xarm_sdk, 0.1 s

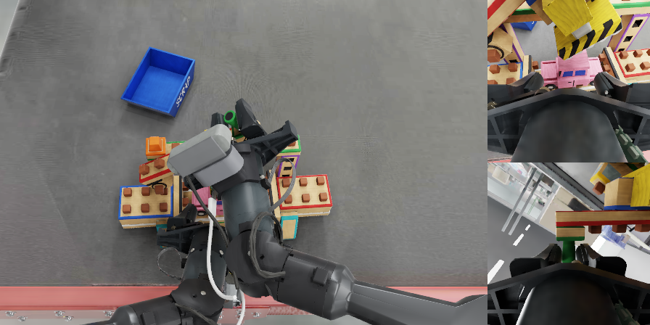R 345 -19 306, 98 9 -16, -17 82 -54, 18. L 272 6 125, 80 -12 -59, -12 -99 3, 67. Camera -6 -4 840, 46 -5 -88, -4 -100 3
right.set_servo_cartesian([345.1, -18.6, 305.6, -106.3, 55.6, -98.1])
right.set_gripper_position(177)
left.set_servo_cartesian([271.5, 5.7, 125.4, 176.8, -54.0, -4.2])
left.set_gripper_position(664)

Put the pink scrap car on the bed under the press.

right.set_servo_cartesian([345.3, -18.8, 305.6, -106.3, 55.6, -98.2])
right.set_gripper_position(157)
left.set_servo_cartesian([265.0, 14.5, 131.7, 176.4, -51.9, -7.9])
left.set_gripper_position(668)
